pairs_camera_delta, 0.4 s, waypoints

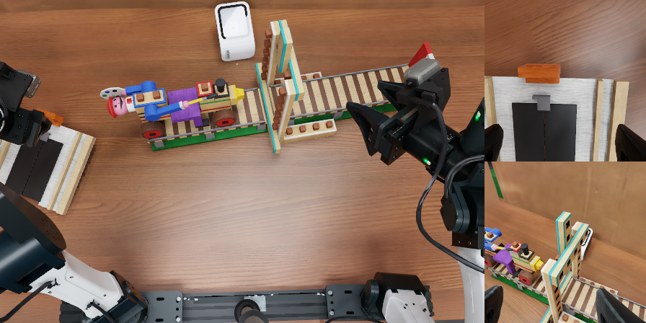R 183 -92 591, -60 -61 52, 79 -54 28, 57. L -426 -82 810, 9 -8 99, 95 32 -6, 72. Camera 910, 1 -31 -95

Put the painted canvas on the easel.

R: position x=+0 y=+0 z=+0 rotation rx=-0.1 ry=+0.0 rz=+0.0 grip=+1 | L: position x=-17 y=-16 z=+43 rotation rx=+1.6 ry=+2.9 rz=+0.1 grip=+1
